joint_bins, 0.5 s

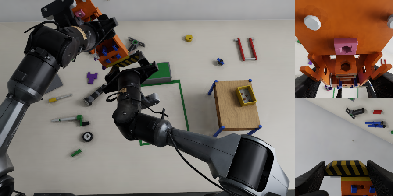R joints 62 114 -84 -81 55 -100, 387 46 239, 93 3 -36, -19 89 -41, 79. L joints -25 96 -93 8 52 -49, 420 127 331, 69 -16 -71, 19 -90 40, 80. Camera 3 3 850, 41 -1 -91, -2 -100 0

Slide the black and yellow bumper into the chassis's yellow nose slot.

125 123 134 126 126 127 234 128 129 127 127 128 128 98
